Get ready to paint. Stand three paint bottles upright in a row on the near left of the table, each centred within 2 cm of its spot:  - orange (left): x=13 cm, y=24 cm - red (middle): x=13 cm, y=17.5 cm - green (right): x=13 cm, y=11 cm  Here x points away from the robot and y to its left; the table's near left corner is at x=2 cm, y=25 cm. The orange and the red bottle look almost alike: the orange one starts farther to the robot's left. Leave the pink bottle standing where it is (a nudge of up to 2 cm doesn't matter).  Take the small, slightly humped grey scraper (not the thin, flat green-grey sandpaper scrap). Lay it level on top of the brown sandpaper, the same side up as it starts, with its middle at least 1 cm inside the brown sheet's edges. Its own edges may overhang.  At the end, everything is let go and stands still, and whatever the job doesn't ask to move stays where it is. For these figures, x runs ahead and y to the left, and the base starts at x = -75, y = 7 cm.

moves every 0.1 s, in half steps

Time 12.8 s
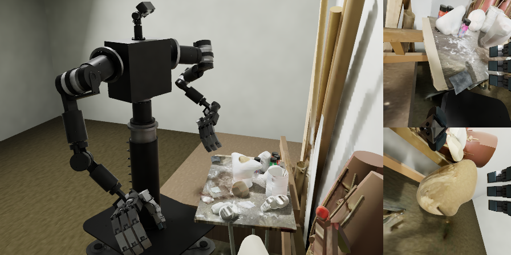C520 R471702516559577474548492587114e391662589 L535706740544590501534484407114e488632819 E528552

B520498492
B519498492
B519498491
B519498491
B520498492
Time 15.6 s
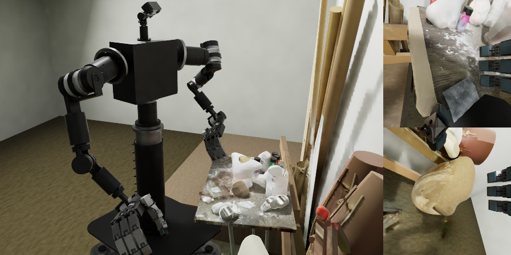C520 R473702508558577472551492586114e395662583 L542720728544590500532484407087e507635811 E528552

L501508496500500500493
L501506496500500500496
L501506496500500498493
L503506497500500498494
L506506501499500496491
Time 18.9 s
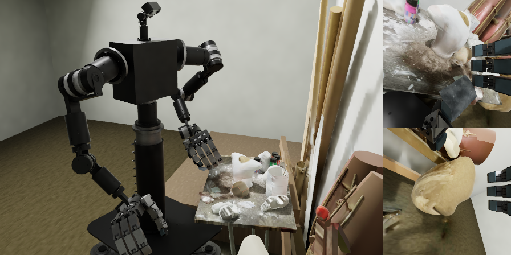C520 R473702508558577472551492586114e395662583 L522704660539592494565468431069e482641775 E528552

L511536448512494499500e505520448
L512556405520490500500e511530408
L505556374525492501500e517532380
L495542366525498501500e521524373
L489520382522502497500e521512389
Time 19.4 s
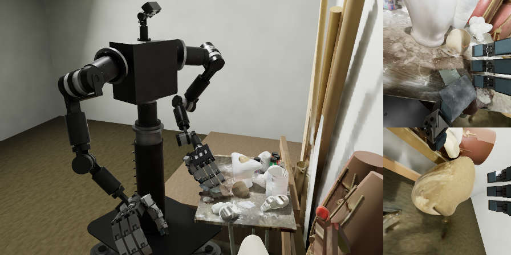C520 R473702508558577472551492586114e395662583 L523717634540591514568481429069e486646753 E528552

L489504423514504497500e515504427
L495500466e506500470
L500500492
hold
hold
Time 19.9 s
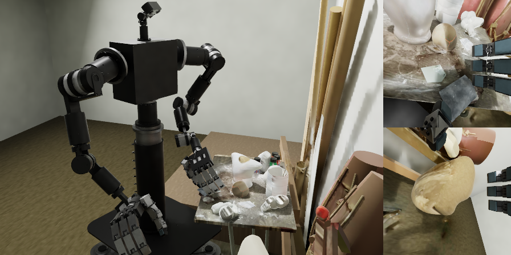C520 R472702508558577472551492585114e395662583 L522716626540590517567483428069e487647744 E528552

hold
L500508502
L502514502
L502510502
L502506500
L500508500e513510505
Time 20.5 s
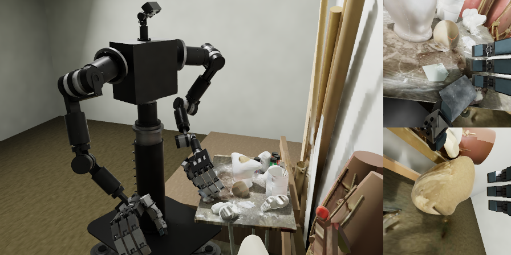C520 R472702508558577472551492585114e395662583 L522719627541590517567484427069e488647744 E528552

L498506502500500500517e514510509
L497500503500500502517
L499496504500500502513
L499492504500500500507
L498486502
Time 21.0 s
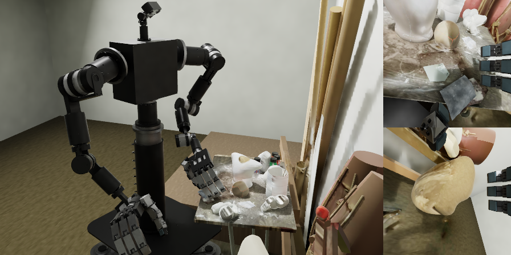C520 R472702508558577472551492585114e395662583 L522718628540590517567484427093e489648746 E528552

L498480500
L500474500500500500469
L500472502500500500469
L500486502500500500507
hold
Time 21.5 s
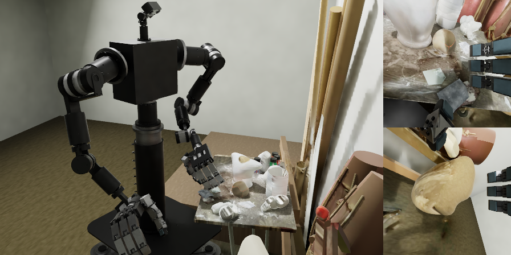C520 R472702508558577472551492585114e395662583 L522712627540590517567483428061e489648748 E528552

Le507506505
Le507506505
hold
hold
hold
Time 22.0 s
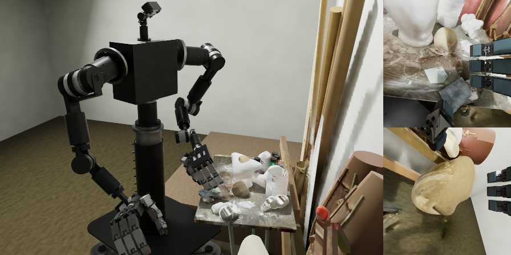C520 R472702508558577472551492585114e395662583 L521713628540590518567484427061e489648749 E528552

hold
hold
hold
L514494507498496500500e499502506
L550480524487488505500e504504526
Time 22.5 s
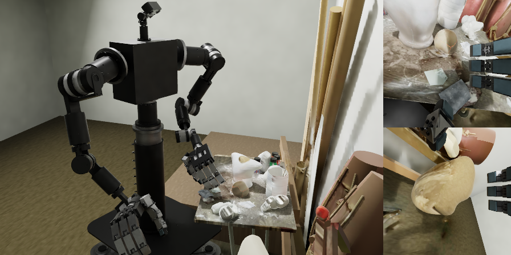C520 R472702508558577472551492585114e395662583 L524712629539591516569483429061e490649751 E528552

L592454545475482506500e507508550
L617426566466482502500e511508569
L617398576459488499500e513506579
L598378581458496495500e516502582
L567372573461504490500e517498576
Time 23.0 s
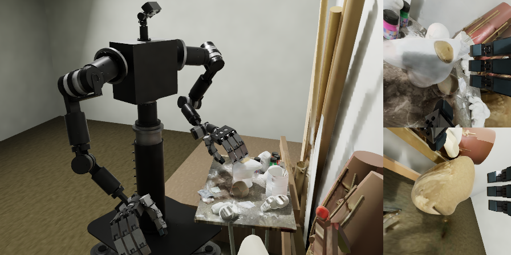C520 R472702508558577472551492585114e395662583 L551687646537592488576463446061e493650767 E528552

L535390558469510490500e514496562
L512430536484508491500e509496539
L503474514495504495500e503498516
L501498504
hold
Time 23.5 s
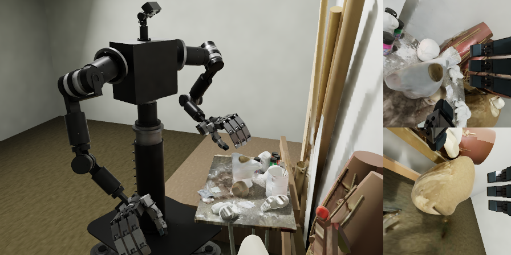C520 R472702508558577472551492586114e395662583 L554674652540588476571453448061e495650775 E528552

hold
hold
L507504505e502502502
L529514522501500504500e516508507
L557524543499502506500e532514515
L583524561499504506500e549520520
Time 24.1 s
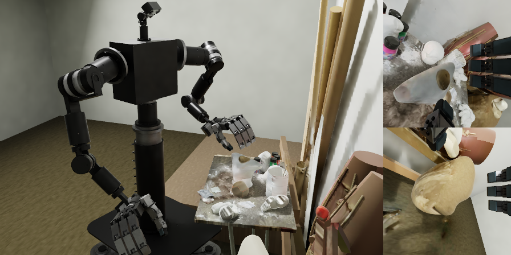C520 R472702508558577472551492586114e395662583 L562677659537590475572456447061e500652777 E528552

L600514572499506504500e560522523
L605498577497506503500e567520526
L603482576497506503500e567516526
L589470568497506503500e562512521
L569468554e549508516
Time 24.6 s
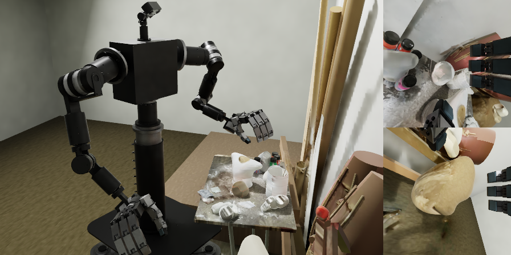C520 R472702508558577472551492586114e395662583 L585676676531591471571458444061e515656782 E528552

L540478532498502500500e531504510
L515490511e513502503
L502498502
hold
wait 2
L514518509505500503500e510502500
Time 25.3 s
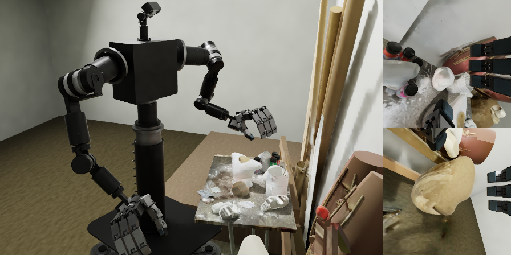C520 R472702508558577472551492586114e395662583 L590673680529591470571458443061e520656784 E528552

L550560532515498513500e534506499
L592598564526492525500e561510499
L622610588530484532500e577510497
L630596598526478535500e581506496
L614568588519478531500e572502494
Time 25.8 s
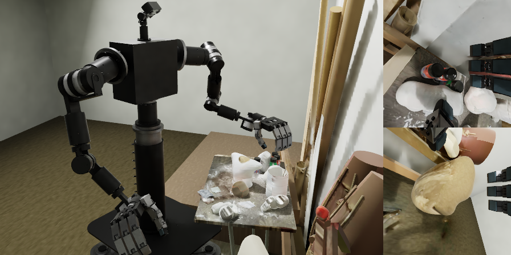C520 R472702508558577472551492586114e395662583 L616697700505600493585492448061e534658783 E528552

L574538557510486518500e548500496
L530514524504494507500e520500498
L505502505
hold
hold
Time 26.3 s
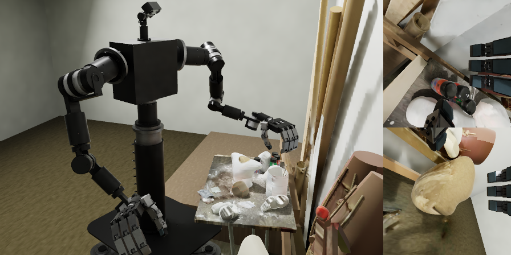C520 R472702508558577472551492586114e395662583 L623700705499600496587498451061e540658782 E528552

hold
L500512500
L500524500500498500500
L500528500
L500518500
L500514500
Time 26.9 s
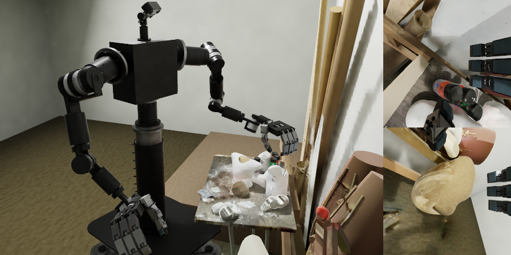C520 R472702508558577472551492586114e395662583 L623705705500600496588498452061e540659780 E528552

L500518500
L500520500500498500491
L502520498500498500491
L503514497500500500493
L505508495500500500489
